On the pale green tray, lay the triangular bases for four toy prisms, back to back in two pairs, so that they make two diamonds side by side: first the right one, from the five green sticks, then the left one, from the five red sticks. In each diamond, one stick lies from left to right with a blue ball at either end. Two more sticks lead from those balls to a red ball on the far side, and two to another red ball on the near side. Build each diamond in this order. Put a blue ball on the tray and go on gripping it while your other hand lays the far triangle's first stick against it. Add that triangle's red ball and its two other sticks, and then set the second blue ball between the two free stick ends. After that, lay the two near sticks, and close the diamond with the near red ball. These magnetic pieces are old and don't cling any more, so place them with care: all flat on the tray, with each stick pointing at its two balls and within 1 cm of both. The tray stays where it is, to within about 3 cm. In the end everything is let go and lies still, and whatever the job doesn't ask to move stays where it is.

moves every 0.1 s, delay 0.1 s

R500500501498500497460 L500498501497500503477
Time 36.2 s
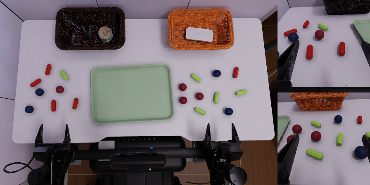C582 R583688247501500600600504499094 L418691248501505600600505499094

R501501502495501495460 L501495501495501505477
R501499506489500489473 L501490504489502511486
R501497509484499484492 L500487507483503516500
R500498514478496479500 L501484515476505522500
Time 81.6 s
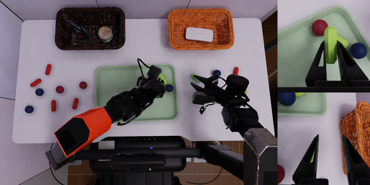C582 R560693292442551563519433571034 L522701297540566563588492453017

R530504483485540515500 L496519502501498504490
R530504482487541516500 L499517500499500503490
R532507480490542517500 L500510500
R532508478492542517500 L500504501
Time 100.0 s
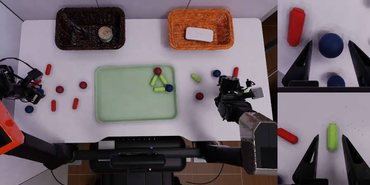C582 R621707281578557526522514403035 L388717284511598514579500439054

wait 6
L500500500500500500460
L500500500500500500460
L500501500500500500460
L500501500500500500466
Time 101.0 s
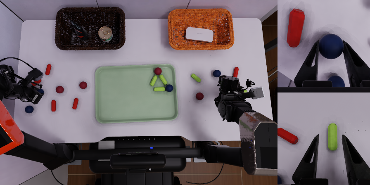C582 R621707281578557526522514403035 L388717284511598514579500439035

L500492500502500501466
L500484501505500503466
L500472501509500505490
L501464501511501506490
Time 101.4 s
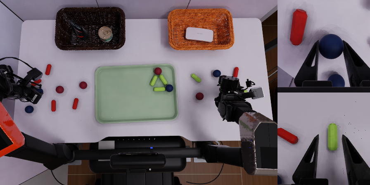C582 R621707281578557526522514403035 L388714285509598517579503439035

L510467500510501504490
L520473499508501502490
L538482499505502500490
L551489498503503498490
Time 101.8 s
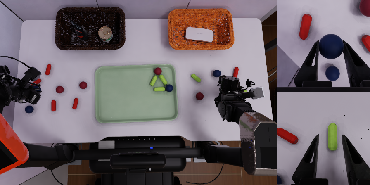C582 R621707281578557526522514403035 L393703286505596528579513440035

L565492498503506496490
L571492499503506496490
L574492498503507496490
L575492498503507495490
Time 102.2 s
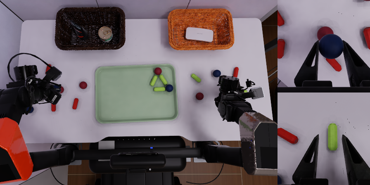C582 R621707281578557526522514403035 L418701286511595530578511439035

L574494498502507495490
L575496498502507495490
L575498499502506495490
L575500499502507495490
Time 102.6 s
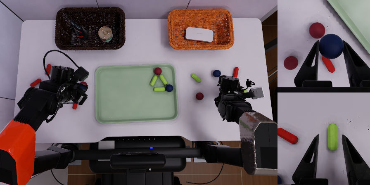C582 R621707281578557526522514403035 L446698286519593532576507435035

L575502499502507496490
L575504499501506496490
L575506499501506495490
L575507499501505495490
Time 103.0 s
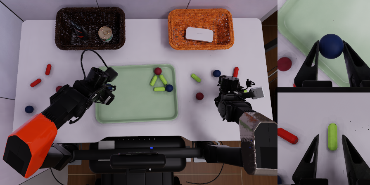C582 R621707281578557526522514403035 L474698286528590534572503431035

L574509499501505496490
L575510499501505496490
L565511499501504497490
L555511499500504498490
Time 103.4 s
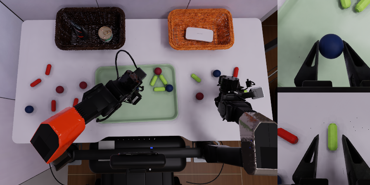C582 R621707281578557526522514403035 L502699286536587534569500427035

L536514500
L523518500499501501490
L509518500498500503490
L503514500498501503490
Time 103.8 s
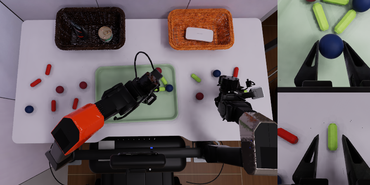C582 R621707281578557526522514403035 L515704286538586533567499425035

L500508501
L499503501
hold
hold
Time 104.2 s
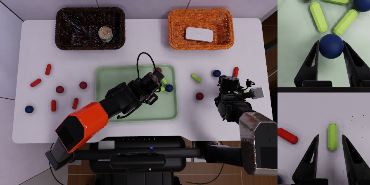C582 R621707281578557526522514403035 L516706286537587532566499425035

R500507500497500500500 L499505501
R500514500494499500500 L498510502499500502490
R500522500491499500500 L498517501498500503490
R500526499489500501500 L498520501497500504490
R499521499491500501500 L498518501498500503490
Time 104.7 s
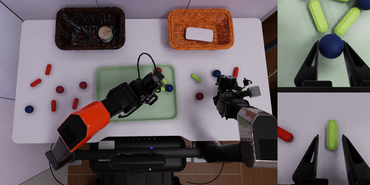C582 R621712281578559522522507403035 L516710286535589530566500425035

R499514500494500501500 L498515502498500503490
R500506501 L498509502
R500502501 L499506502
L499503502
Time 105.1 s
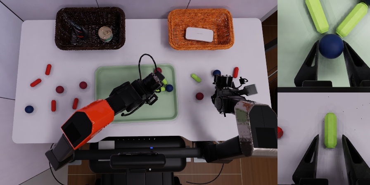C582 R621717281577561518522500403035 L516714286533590528566500425035

L498501502
L498501502
L498501502
L498501502
L499501501
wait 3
R500500501500500500465 L499501500500499500516
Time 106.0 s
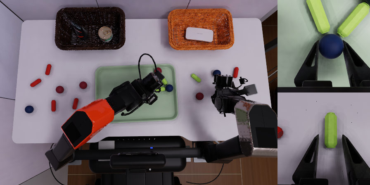C582 R621717281577561518522501403035 L516715287533590528566500425035

R500500501500500500465 L499501500500499500516
R500500500500500500478 L500492500501500499515
R500501500500500500483 L501484501502500497500
R500492500503500499483 L501471501504500495500
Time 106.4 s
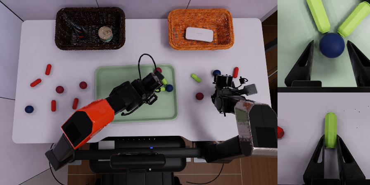C582 R621717281577561518522501403017 L516715286532590528566500425050

R500484499506500499483 L501460500505500493500
R500471500511500499490 L508456497509498491500
R500462500515500499490 L514457494512496489500
R496463504517499502490 L527462485517495487500
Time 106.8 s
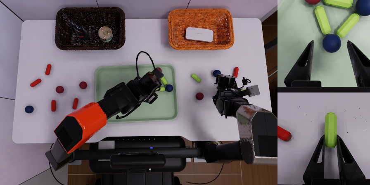C582 R621711281577559523522509403017 L517703288538585537569501427050

R493466507518499506490 L535466480521492486500
R484477511516498514490 L538474476521493486500
R478483516515497519490 L538481475520494487500
R469486518514496525490 L528492485514495491500
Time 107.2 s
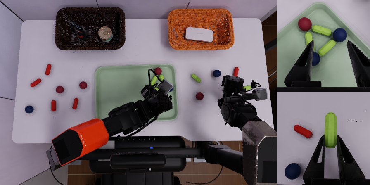C582 R616702284568564537520532407017 L529691284545562564578508438050

R464486518513497529490 L524500491509498494500
R460486514510497530490 L513507500504499498500
R458487511508497530490 L508508502
R456488506504498531490 L504503501
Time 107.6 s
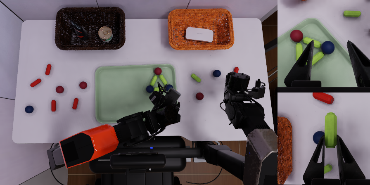C582 R601698290535580549506550414017 L536690282546551573581509442050

R455489504500499532490 L502500500
R455490502496500532490 L502497499
R455492500492501532490 L501497499
R455496498487502532490 L501498499
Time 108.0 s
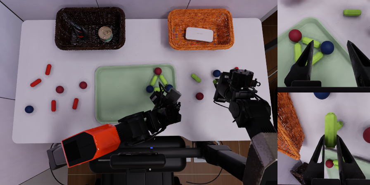C582 R582695290494588547482545413017 L537691282546551573581510442050

R456497498484502532490 L501498499
R457499498479503531490 L501498499
R459501498476504531490
R461503499471505531490
